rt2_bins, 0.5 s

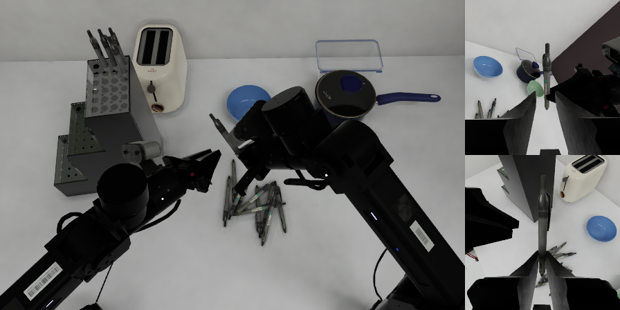R 293 -11 314, 35 56 -75, 80 -59 -6, 10. L 280 43 336, 68 -70 -23, -40 -61 69, 25. Camera 0 0 902, 44 1 -90, 0 -100 -1

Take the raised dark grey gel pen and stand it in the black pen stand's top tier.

0 128 128 128 128 128 128 255 144 108 121 128 128 128 189
